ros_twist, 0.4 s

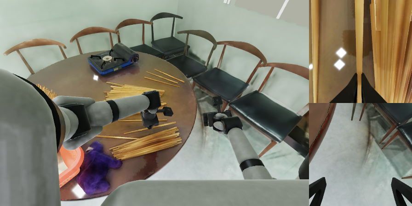R 585 -269 30, 73 -11 -67, 2 -98 18, 89. L 508 73 41, 1 -2 -100, -97 -25 0, 5. Base. Camera 64 61 662, 70 -1 -71, -1 -100 1

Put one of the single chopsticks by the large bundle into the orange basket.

right_twist: {linear: {x: 0.000, y: 0.000, z: 0.000}, angular: {x: 0.00, y: 0.00, z: 0.00}}
right_gripper: {position: 0.089}
left_twist: {linear: {x: -0.037, y: 0.051, z: 0.229}, angular: {x: -0.05, y: -0.01, z: 0.04}}
left_gripper: {position: 0.000}
cmd_vel: {linear: {x: 0.000, y: 0.000}, angular: {z: 0.000}}
